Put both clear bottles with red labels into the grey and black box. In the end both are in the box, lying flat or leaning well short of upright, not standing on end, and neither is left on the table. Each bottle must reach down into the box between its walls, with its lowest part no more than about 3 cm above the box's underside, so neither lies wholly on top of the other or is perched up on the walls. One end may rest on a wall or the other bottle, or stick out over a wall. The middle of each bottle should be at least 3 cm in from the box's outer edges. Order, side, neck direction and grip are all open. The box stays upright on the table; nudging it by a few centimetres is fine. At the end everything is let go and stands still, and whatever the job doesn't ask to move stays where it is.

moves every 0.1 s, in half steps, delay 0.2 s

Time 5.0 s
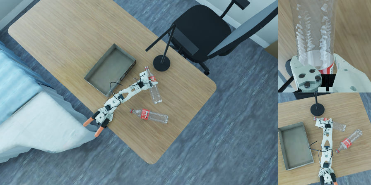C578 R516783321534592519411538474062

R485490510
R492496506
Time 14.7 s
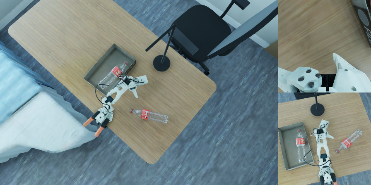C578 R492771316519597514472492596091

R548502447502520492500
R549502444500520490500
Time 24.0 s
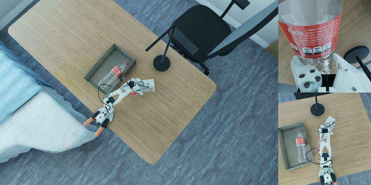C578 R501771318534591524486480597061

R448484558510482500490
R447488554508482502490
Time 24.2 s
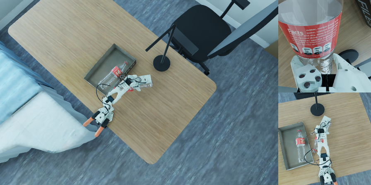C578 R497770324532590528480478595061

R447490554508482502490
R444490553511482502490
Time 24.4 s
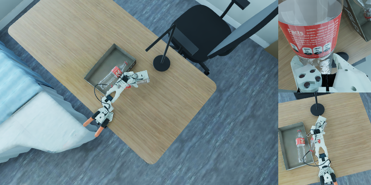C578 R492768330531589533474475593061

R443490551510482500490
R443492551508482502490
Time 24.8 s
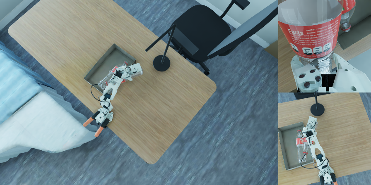C578 R482766340526587542463468587061

R440498547511480502490
R439498549511480502490
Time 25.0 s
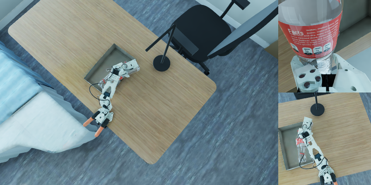C578 R476766344522586546458466584061

R438496548511480502490
R437504546511480502490
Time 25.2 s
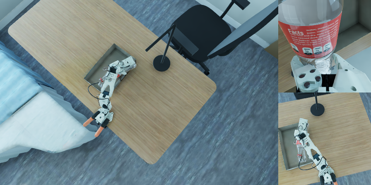C578 R471766349519585550453463580061

R437512546513478501490
R440514544510480500490
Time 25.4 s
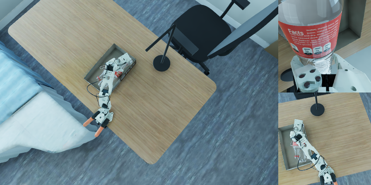C578 R465766354515583554447461575061

R445524540507480500490
R445534540509480499490
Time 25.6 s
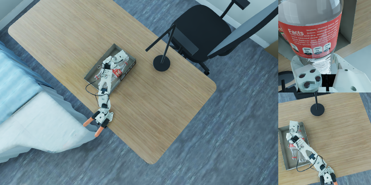C578 R460767358511581558442458570061

R452534536506480498490
R459544528502482496490
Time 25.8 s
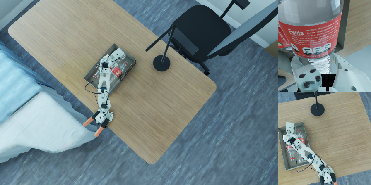C578 R455770363508579561437456564061

R465554527502482496490
R474552515497486495490
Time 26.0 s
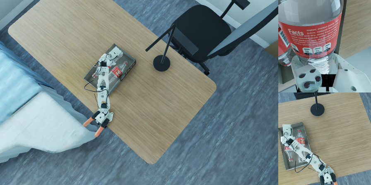C578 R451774366505578563434455560061

R483548507495490496490
R488538504496492498490
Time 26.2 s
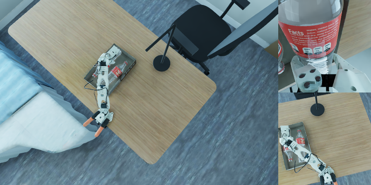C578 R448779369503577564431456557061

R488530501496494498490
R490520500
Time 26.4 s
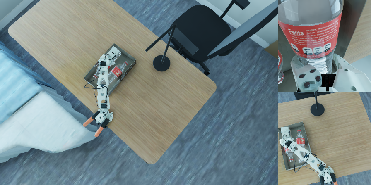C578 R448784370502578562429458556061

R492514498
R491512497497496499514
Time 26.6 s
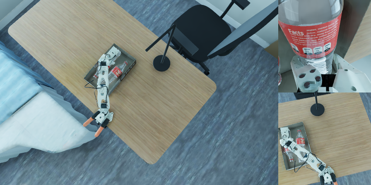C578 R447785370502578563428457555061

R492508498497496499510
R493508497497496499508
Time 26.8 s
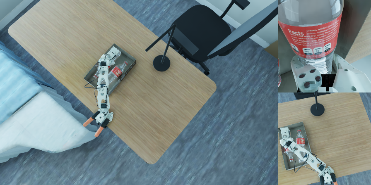C578 R447785370502577564428457555061

R492504498
R492502498
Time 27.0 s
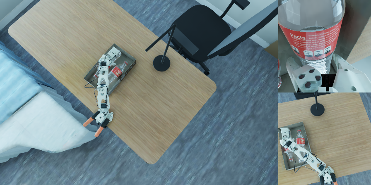C578 R447786370502578563428458555069

R492500498
R492502498
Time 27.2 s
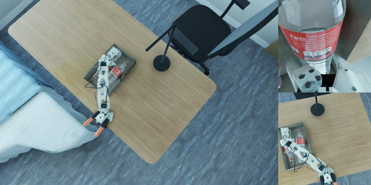C578 R447786370502578563428458555069

R493492497
R496482498
R499460496503500501500
R501442494507500500500
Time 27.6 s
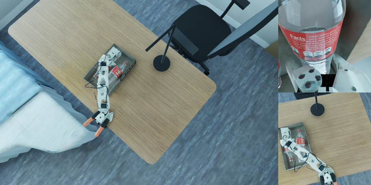C578 R447786370502579562428459555069

R503426493513502501522
R500420490516504501522
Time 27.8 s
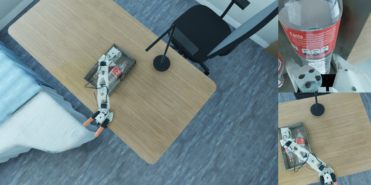C578 R447784369502579561428459556069

R499432484512502504516
R498446480508502502500
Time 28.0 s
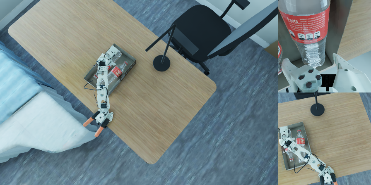C578 R447776368502576565428456554081

R497470478
R496478481
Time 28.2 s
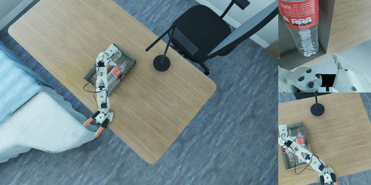C578 R447767367502571570428453550090

R497488485
R496494491
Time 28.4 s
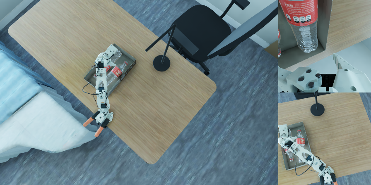C578 R447765365502571570428452550090

R497500495
R496502498
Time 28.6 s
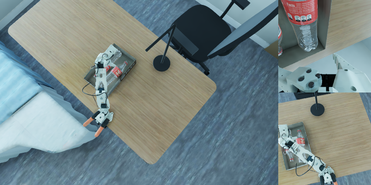C578 R447763364502571570428452550090

R496502498
R496502498
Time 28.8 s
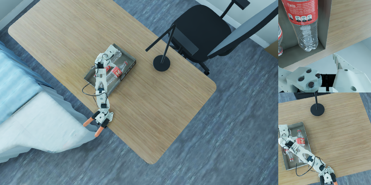C578 R447763364502571570428452550090

R496502498
R498502497
hold
R496500498
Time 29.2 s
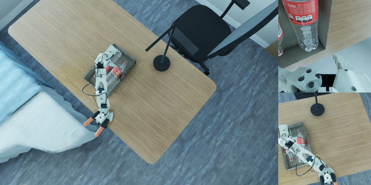C578 R447763364502571570428453550090

R496500498
R496500498
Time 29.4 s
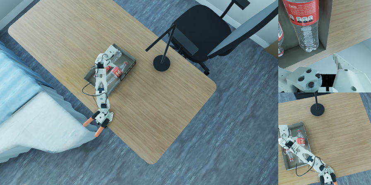C578 R447764364502572570428453551090

hold
R496500498
hold
R496500498
hold
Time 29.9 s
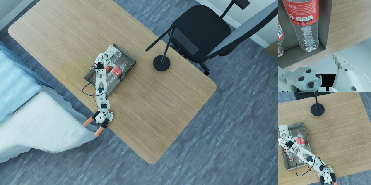C578 R447763364502572570428453551090

hold
hold
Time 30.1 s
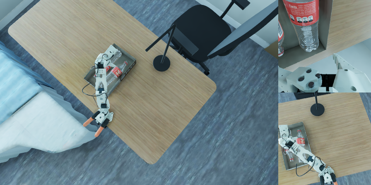C578 R447763364502572570428453551090

hold
hold
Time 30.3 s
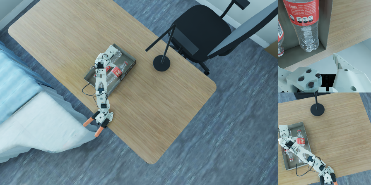C578 R447763364502572570428453551090

hold
hold
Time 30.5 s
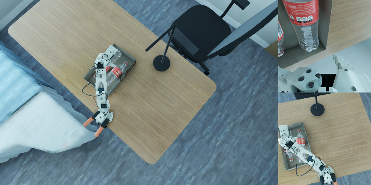C578 R447763364502572570428453551090

done
